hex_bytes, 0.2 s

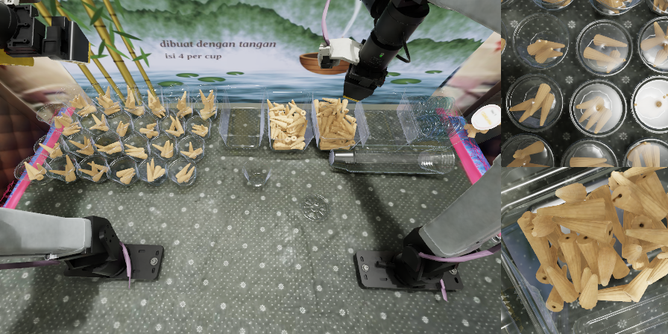R 217 358 416, -9 98 17, 35 -13 93, 21. L -341 238 367, 2 88 47, 100 -2 -2, 94. Camera 552, -2 85 52, 100 2 0

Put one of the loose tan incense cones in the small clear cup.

8D58238CD8677B1633C67800800800800800800000
